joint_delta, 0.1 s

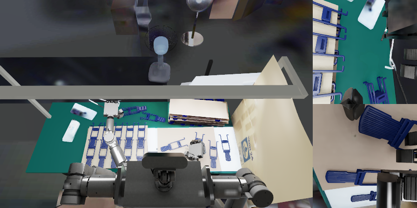R joints -136 107 -144 116 67 48 37, 303 -269 30, -9 -35 -93, -82 55 -13, 75, tips -58 -48 146, -85 -144 146, -50 -142 139, -6 -90 64. L joints -90 -120 -119 102 -66 -26 -72, 577 360 178, 6 1 -100, 86 51 6, 83, tips -58 67 139, -75 158 130, -55 188 129, -11 105 33. Camera -133 18 1370, 55 2 -84, 1 -100 -1

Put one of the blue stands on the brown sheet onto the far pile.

R491503487524506499471498t500500500i500500500r500500500 L498498497503505495498504t500500500i500500500m500500500
